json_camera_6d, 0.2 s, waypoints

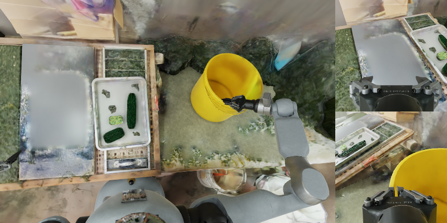R 292 -60 978, -81 -18 55, 44 -81 39, 7. L -608 131 681, 12 -49 86, 94 33 6, 102. Camera 1106, 19 -35 -91
{"right": {"position": [0.292, -0.060, 0.978], "rotation": [-0.377, -0.562, -0.736, 0.441, -0.808, 0.391], "gripper": 0.007}, "left": {"position": [-0.608, 0.131, 0.681], "rotation": [0.312, -0.805, -0.504, 0.943, 0.329, 0.057], "gripper": 0.102}}

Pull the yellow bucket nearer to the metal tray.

{"right": {"position": [0.291, -0.058, 0.979], "rotation": [-0.383, -0.562, -0.733, 0.436, -0.810, 0.394], "gripper": 0.000}, "left": {"position": [-0.608, 0.131, 0.681], "rotation": [0.312, -0.805, -0.504, 0.943, 0.329, 0.057], "gripper": 0.102}}
